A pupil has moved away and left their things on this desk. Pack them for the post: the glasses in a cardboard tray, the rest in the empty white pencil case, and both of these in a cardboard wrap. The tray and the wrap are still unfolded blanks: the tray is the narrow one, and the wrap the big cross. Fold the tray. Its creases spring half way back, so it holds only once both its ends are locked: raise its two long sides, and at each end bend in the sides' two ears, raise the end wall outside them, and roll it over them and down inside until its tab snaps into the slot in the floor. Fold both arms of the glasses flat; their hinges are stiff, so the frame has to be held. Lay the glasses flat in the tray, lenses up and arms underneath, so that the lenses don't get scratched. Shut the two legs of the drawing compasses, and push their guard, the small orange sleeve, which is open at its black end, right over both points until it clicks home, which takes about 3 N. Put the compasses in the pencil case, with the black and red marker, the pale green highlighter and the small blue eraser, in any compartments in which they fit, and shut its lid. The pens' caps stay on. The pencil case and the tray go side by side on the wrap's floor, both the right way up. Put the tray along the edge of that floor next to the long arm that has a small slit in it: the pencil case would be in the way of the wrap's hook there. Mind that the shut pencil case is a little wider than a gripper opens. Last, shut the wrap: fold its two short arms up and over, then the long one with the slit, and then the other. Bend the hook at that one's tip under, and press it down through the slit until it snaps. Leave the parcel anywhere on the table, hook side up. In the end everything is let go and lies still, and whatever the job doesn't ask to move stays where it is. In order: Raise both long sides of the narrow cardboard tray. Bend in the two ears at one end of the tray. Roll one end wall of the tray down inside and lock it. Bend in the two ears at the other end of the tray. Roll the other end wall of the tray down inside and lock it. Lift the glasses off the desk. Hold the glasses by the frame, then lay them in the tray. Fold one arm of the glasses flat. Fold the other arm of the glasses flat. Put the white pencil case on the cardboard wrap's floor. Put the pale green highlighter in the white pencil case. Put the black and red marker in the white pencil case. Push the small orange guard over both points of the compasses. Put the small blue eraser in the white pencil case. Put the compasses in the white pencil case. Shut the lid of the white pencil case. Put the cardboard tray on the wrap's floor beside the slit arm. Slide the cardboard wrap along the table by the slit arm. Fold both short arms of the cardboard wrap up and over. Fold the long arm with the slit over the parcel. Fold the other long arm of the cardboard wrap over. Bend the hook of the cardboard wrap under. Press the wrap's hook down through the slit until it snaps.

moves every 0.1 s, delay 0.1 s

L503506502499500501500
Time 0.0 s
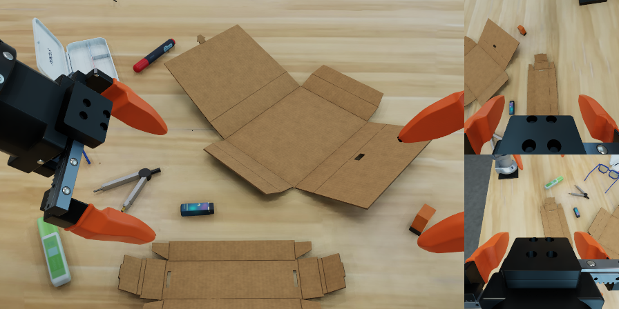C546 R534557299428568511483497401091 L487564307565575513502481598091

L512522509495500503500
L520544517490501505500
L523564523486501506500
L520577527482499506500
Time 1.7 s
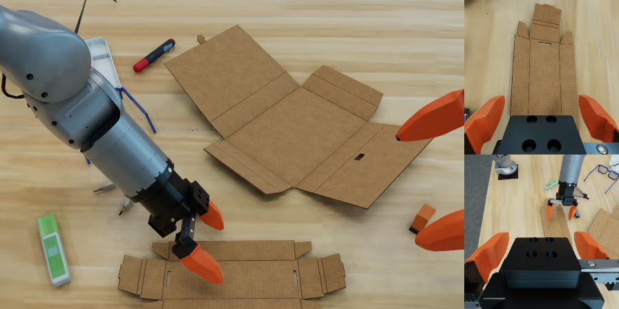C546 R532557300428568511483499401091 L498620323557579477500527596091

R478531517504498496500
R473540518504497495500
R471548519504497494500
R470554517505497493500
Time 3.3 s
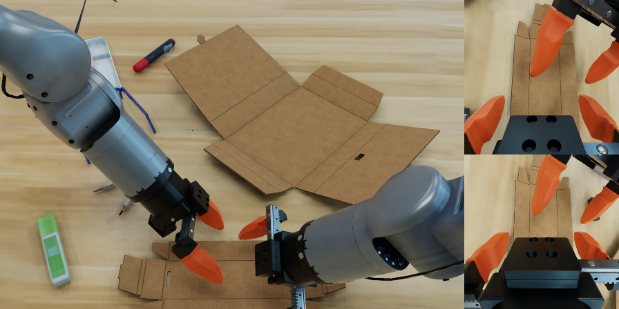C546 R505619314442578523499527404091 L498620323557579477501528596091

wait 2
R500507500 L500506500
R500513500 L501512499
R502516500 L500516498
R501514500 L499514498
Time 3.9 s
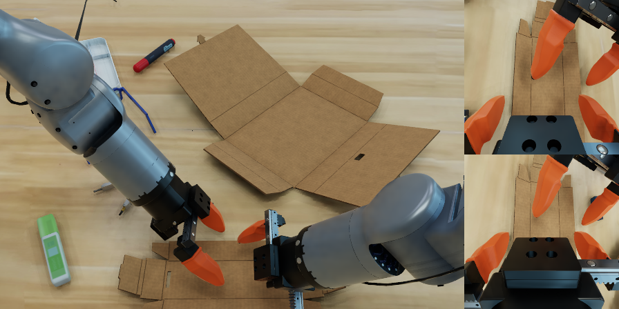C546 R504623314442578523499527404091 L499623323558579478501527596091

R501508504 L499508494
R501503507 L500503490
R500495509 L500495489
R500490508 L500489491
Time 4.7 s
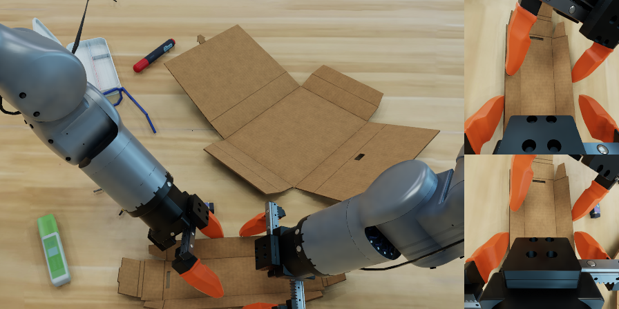C546 R505621318442579520500524403091 L498622319558579480500525597091

R499501512490501500500 L500503488511501500500
R500504511488501500500 L501504489513501500500
R500502510493501500500 L500502490508501500500
R500503507495501500500 L500503492505501500500
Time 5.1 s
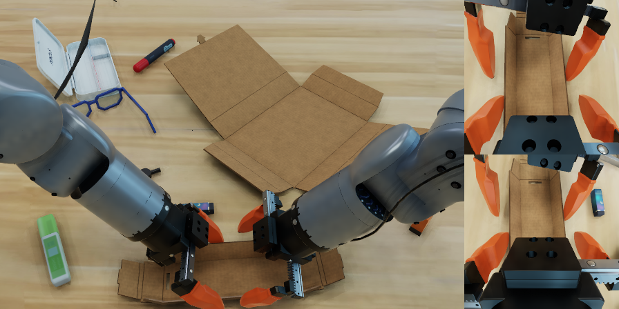C546 R505622321443581509500511401091 L498623316558581491500511599091

R499505503494501500500 L500505497505501500500
R500507504495501500500 L500506496505501500500
R501506504495501500500 L500506496505501500500
R501505503495501500500 L500506495505500501500
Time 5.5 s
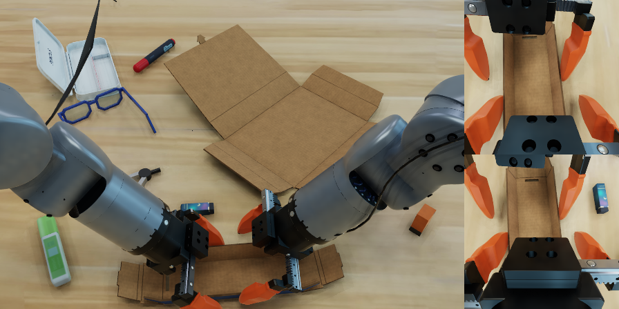C546 R505625321443582502499502400091 L499625316558582498501502600091

R500503503 L499505498503500501488
R500501503 L500503499500501500488
R500499503 L500503501499501500493
R500499502 L500502501
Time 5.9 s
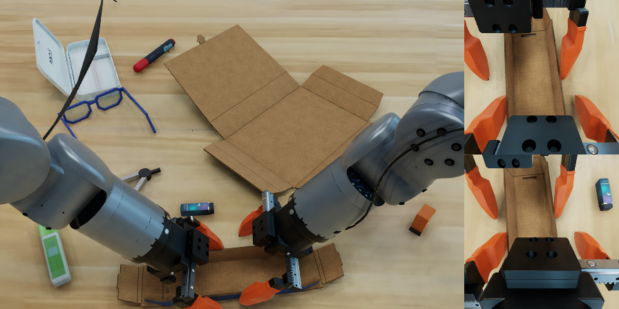C546 R505626322443582500499500400091 L499626316558582500501499600080

R500499502 L499502501500500500487
L499503502500500500487
L500504502500500500492
L500503501
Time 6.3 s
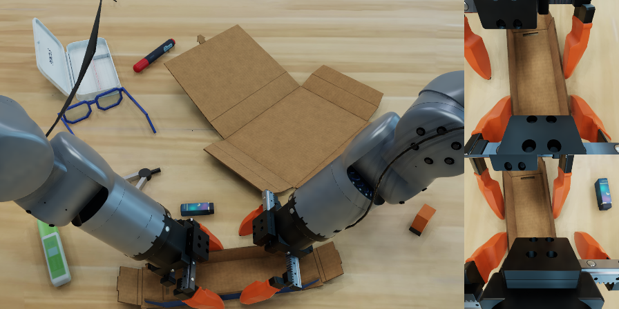C546 R505626322443582500499500400091 L499627317558582500501499600068

L500502501500500500487
L499503502500500500487
L499504504500500500492
L499503502
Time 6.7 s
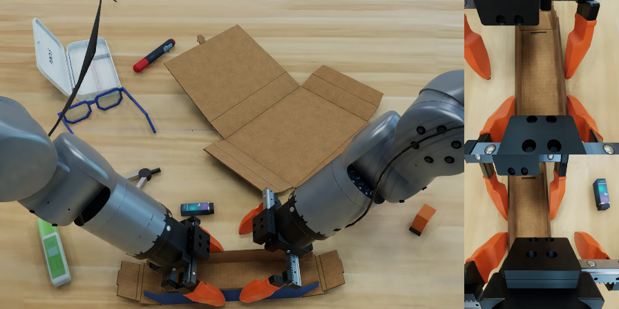C546 R505625322442582501499500400091 L499628318558581500501499600057

L499502501
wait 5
R500501496500499500490
R501502493500499500490
R502502491500500500485
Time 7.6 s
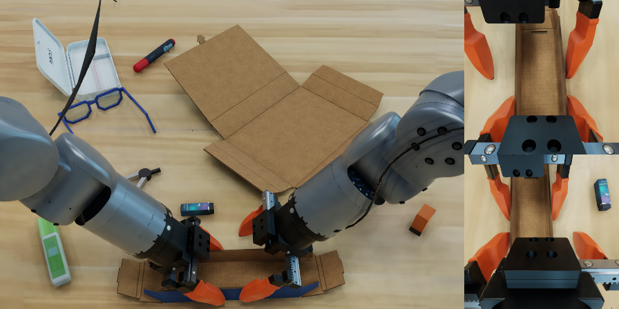C546 R505626321442582501499500400084 L499628318558582500501499600057

R502501491500500500490
R516501494500499498495
R531501499500499496500
R537500502500500495500
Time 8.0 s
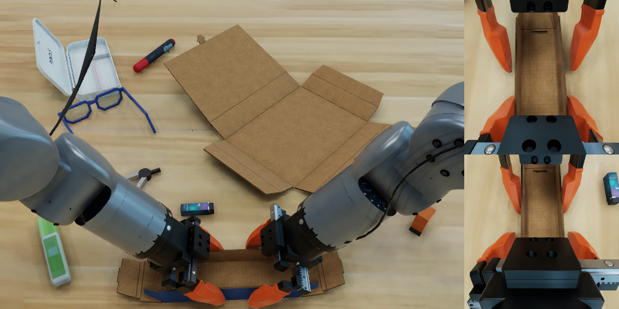C546 R509626318444583500500500400073 L499628318558582500501499600057

R523499502
R523500502
R532502501
R531502501
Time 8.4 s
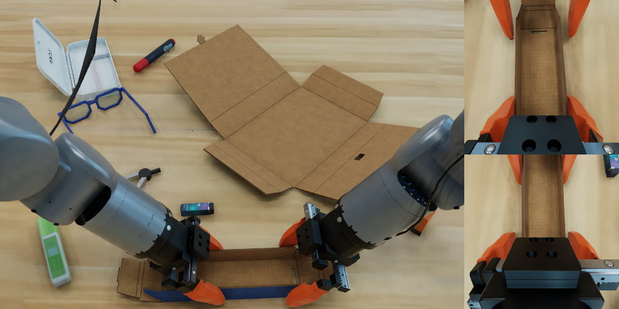C546 R523626319447585500501500400073 L499628318558582500501499600057

R515500501500500500460
R504500501500500500460
R500500501500500500460
R500500501500500500470
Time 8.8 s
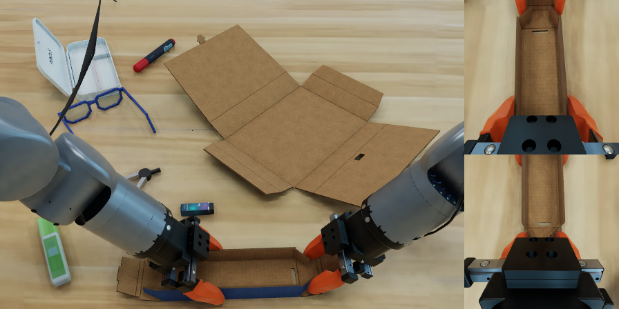C546 R526627319447585500500500400027 L499628319558582500501499600057

R500500500500500500483
R500500500500500500494
hold
hold
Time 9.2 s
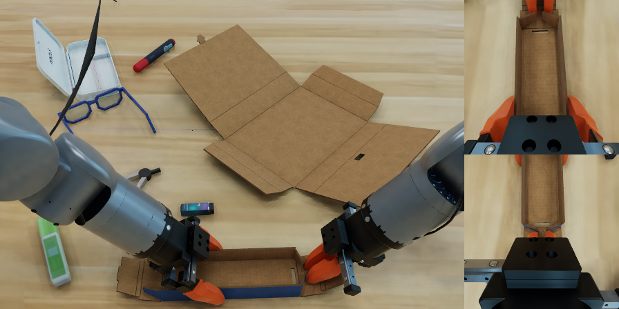C546 R526626319447585500500500400010 L499628319558582500501499600057

hold
R500500500500500500516
R500500500500500500516
R500500500500500500509
hold
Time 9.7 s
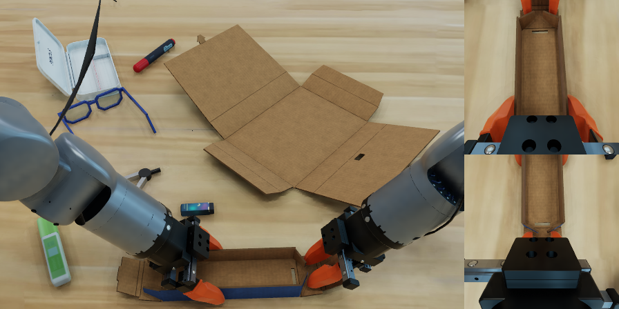C546 R526626319447585500500500400025 L499628319558582500501499600057

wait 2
R503497500503493500500
R506494500507486499500
R506492502508485499500
R506492502508485499500
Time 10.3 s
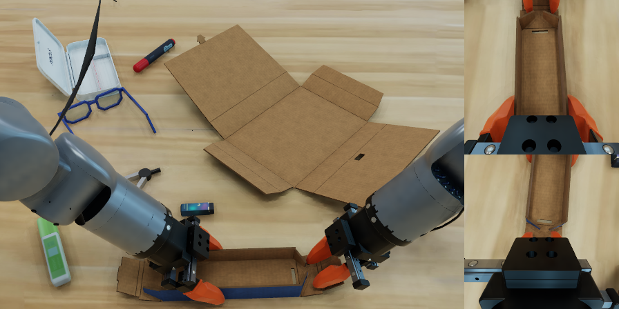C546 R528625319448586498517508402025 L499628319558582500501499600057

R506492501508485499500
R506492501508485499500
R506492501509485499500
R506492502509485499500
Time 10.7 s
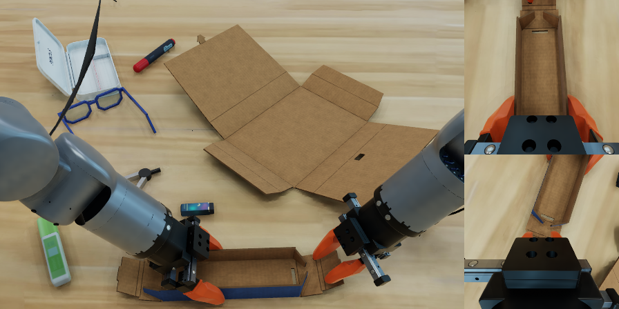C546 R531622319450587497537518409025 L499628319558582500501499600057

R506493501508485499500
R506494502508485498500
R507495501508485498500
R507495501508484499500
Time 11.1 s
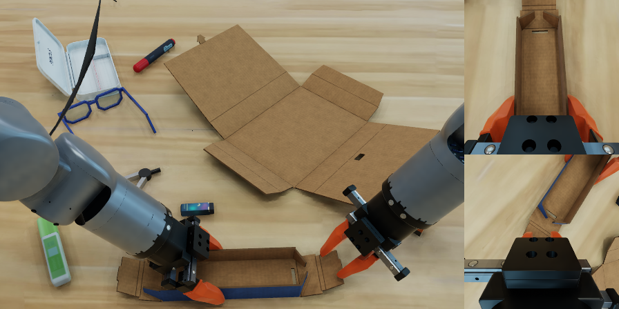C546 R534620319454589496560528425025 L499628319558582500501499600057

R508496501508484499500
R508497502509485499500
R508499502509485499500
R509500500508485498500
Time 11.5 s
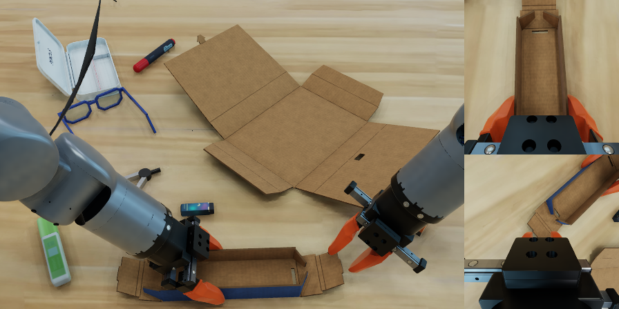C546 R537618319456590497577535446025 L499628319558582500501499600057

R509501500507485498500
R509502500508484499500
R509503501508485499500
R510503500508485498500
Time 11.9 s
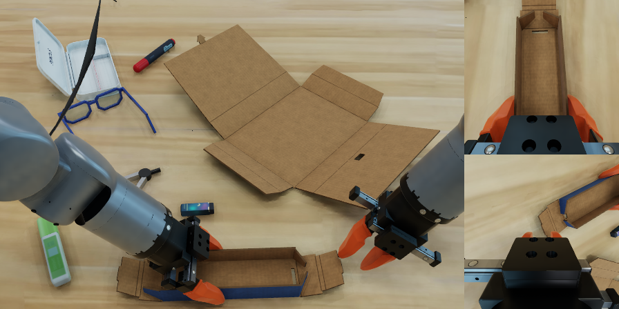C546 R540619319459591497586538467025 L499628319558582500501499600057

R509503500508485498500
R509503500508485499500
R508511500507487499500
R507519500506490499500
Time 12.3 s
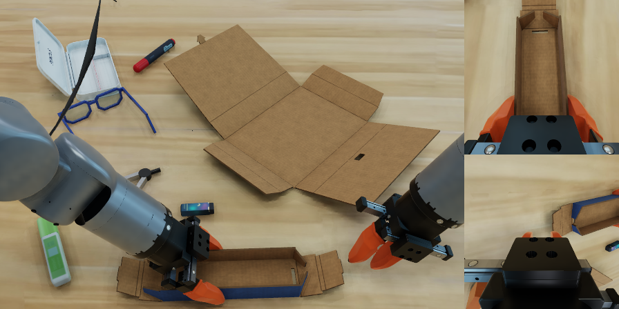C546 R543621319461592500592539495025 L499628319558582500501499600057

R503517499502494499500
R500511498
R493505500500500506500
R489501499499500511500
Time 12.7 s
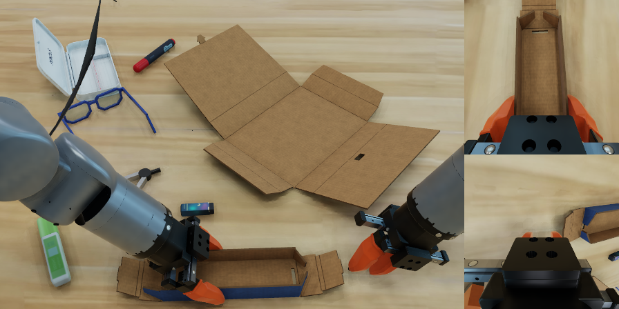C546 R542626319458591500591542501025 L499628319558582500501499600057

R492499498499501515500
R491496499499501517500
R492496499499501517500
R489496500499500518500
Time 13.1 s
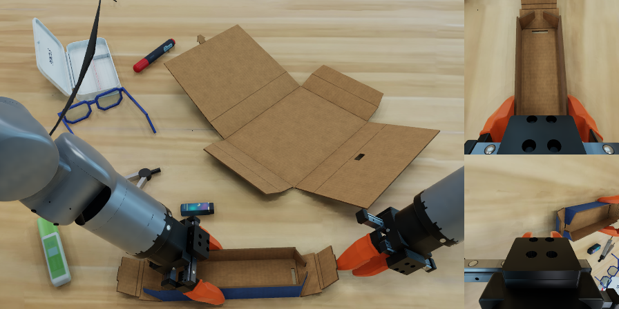C546 R538624319439579500579561501025 L499628319558582500501499600057

R487499498499500516500
R486500499499501513500
R484501498498500507500
R482502498
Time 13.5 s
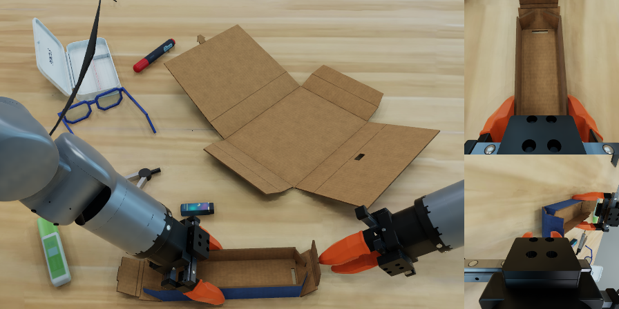C546 R531622319423564500564577500025 L499628319558582500501499600057

R481499498
R482498498
R485499498
R486500498
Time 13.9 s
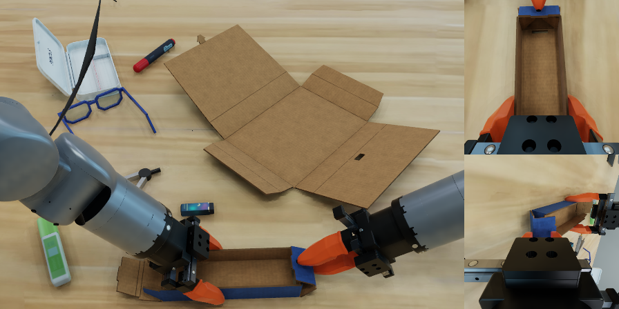C546 R524622319423564499564577500025 L499628319558582500501499600057

R491501499501500492500
R495502499501500484500
R494498499501499482500
R494498499501499482500
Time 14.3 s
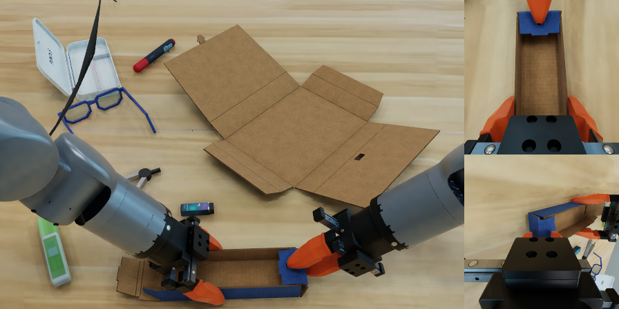C546 R522623319437578499578563499025 L499628318558582500501499600057

R495499499501499483500
R495500499501499483500
R496501499501499482500
R496502499500499482500
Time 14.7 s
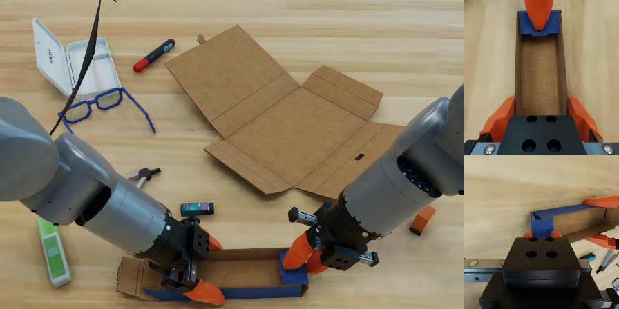C546 R522623319457590500590543499025 L499628318558582500501499600057

R497504499500499482493
R498505499501499482493
R498506499500499482493
R498506499500499482500
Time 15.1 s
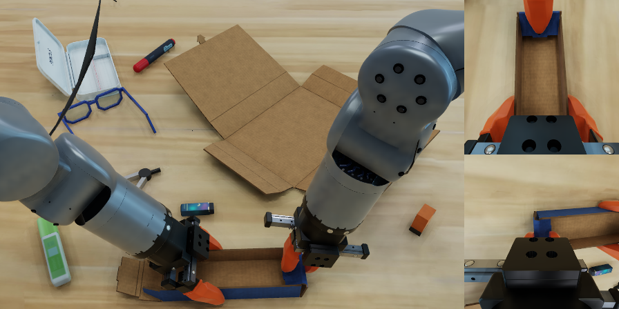C546 R522625319487599500599513500019 L499628318558582500501499600057

R499507499500499487489
R499507499500499493491
R501504499500500497487
R501502499500500500491
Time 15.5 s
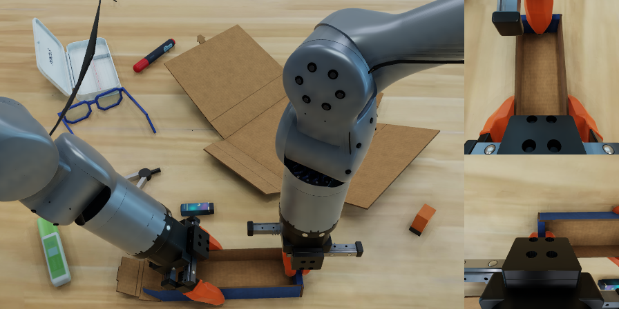C546 R522626319500600500600500500009 L498628318558582500501499600057

R501501499500500500492
R500501499500500500492
hold
hold
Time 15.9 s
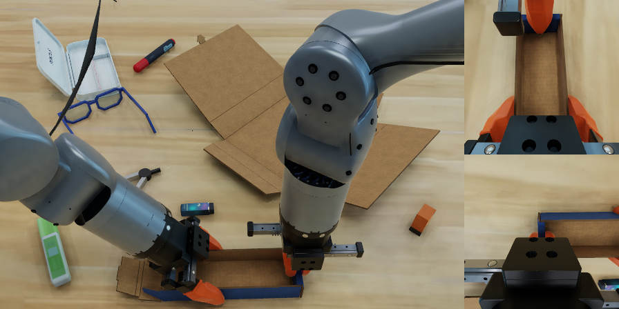C546 R522627319499600500600501500009 L498628318558582500501499600057

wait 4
L500498500500500500507
L499496500500500500507
L499494501500500500513
L500492502500500500509
